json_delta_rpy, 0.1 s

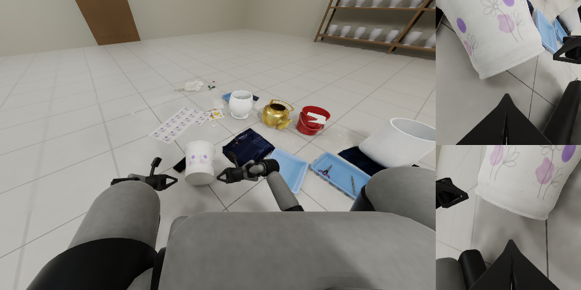R 416 59 146, 14 83 -54, 45 -54 -71, 0. L 402 267 147, 39 -76 -52, -42 -65 63, 0. Base. Camera 63 61 742, 69 0 -72, 0 -100 0

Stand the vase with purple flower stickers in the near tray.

{"right": {"position": {"x": 12.7, "y": -5.6, "z": -6.4}, "rotation": {"roll": -0.7, "pitch": -0.7, "yaw": -1.0}}, "left": {"position": {"x": 10.9, "y": 6.3, "z": -6.3}, "rotation": {"roll": 0.6, "pitch": -0.1, "yaw": 0.7}}}
